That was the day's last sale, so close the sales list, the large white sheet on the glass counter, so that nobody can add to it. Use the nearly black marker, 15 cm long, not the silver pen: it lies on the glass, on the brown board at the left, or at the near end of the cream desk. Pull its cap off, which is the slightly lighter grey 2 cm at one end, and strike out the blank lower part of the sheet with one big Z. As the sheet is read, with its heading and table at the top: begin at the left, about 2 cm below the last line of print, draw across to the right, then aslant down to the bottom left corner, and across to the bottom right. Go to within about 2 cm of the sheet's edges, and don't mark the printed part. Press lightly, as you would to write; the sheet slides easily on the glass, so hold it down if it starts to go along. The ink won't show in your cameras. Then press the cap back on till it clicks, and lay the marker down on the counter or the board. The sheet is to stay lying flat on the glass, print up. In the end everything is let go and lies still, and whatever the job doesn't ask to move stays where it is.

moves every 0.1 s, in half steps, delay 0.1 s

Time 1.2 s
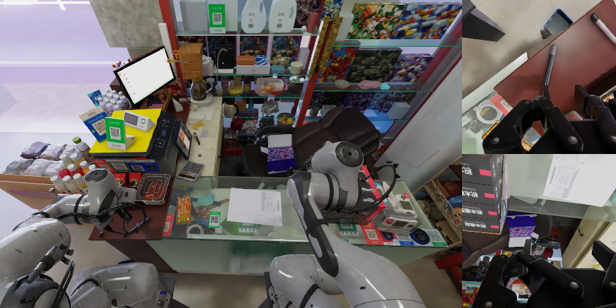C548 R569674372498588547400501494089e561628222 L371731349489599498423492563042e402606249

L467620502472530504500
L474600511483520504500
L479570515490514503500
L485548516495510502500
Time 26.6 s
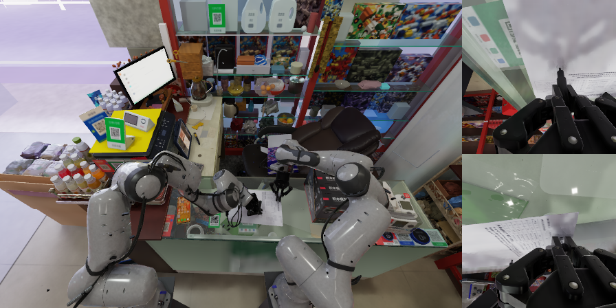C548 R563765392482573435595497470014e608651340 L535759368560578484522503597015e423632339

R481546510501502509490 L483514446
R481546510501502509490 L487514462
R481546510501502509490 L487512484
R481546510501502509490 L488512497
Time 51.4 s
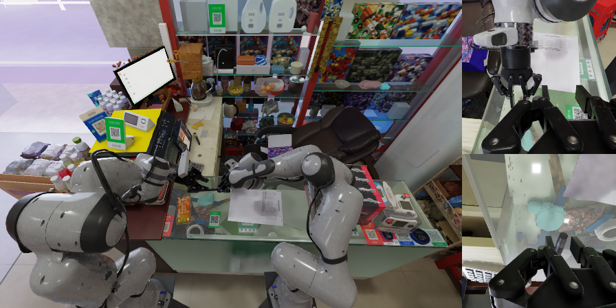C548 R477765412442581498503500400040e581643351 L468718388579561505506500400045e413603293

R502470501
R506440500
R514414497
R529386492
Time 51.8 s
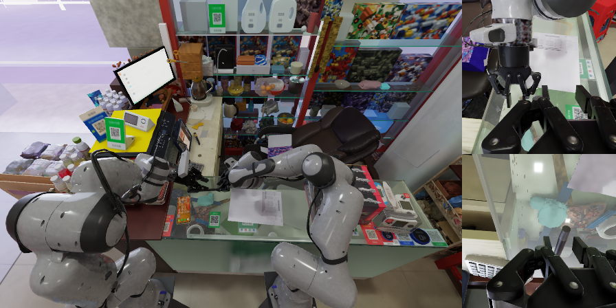C548 R476761413441581500504503400040e581641350 L468718388579561505506500400045e413603293

R544368483494502498500e549424423
R552370478493502495500e548424418
R554380474491502494500
R547414474492502493500
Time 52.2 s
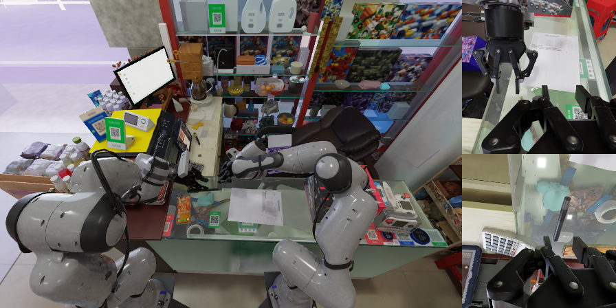C548 R480739415439580501504504400040e587633341 L467718388579561505506500400045e413603293

R535440473491502494500
R522470472491502494500
R513486473491502496500
R510496476490502498500
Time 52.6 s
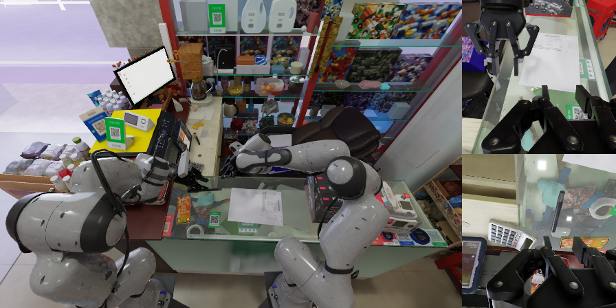C548 R483732415441581501504505400040e590628335 L467718388579561505506500400045e413603293

R508498480490502498500
R508498481490504498500
R509496482490504498500
R508496486492502499500
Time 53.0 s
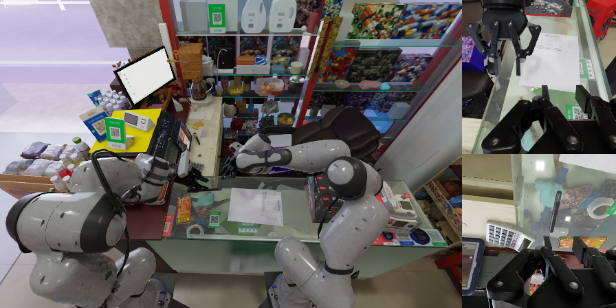C548 R483732414441581500504503400040e590628335 L467718388579561505506500400045e413603293

R506496490
R504498495
hold
hold
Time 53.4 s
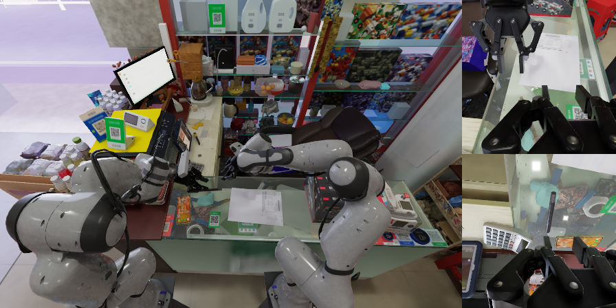C548 R485732412441581498504500400040e591627334 L467718388579561505506500400045e413603293

hold
hold
hold
hold
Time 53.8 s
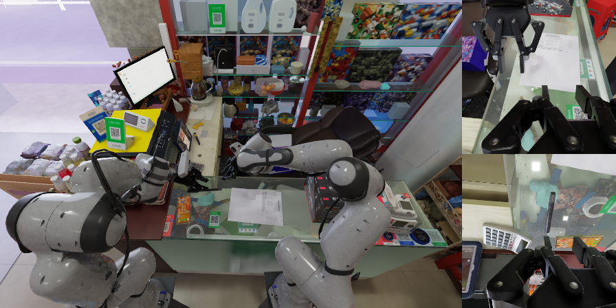C548 R485732412441581498504500400040e590627334 L467718388579561505506500400045e413603293

hold
hold
hold
hold
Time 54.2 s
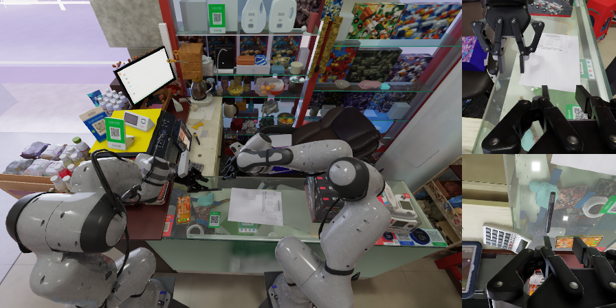C548 R485732412441581498504500400040e590627334 L467718388579561505506500400045e413603293

hold
hold
hold
hold
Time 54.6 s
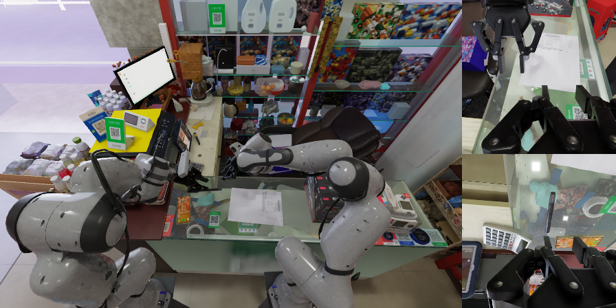C548 R485732412441581498504500400040e590627334 L467718388579561505506500400045e413603293

done
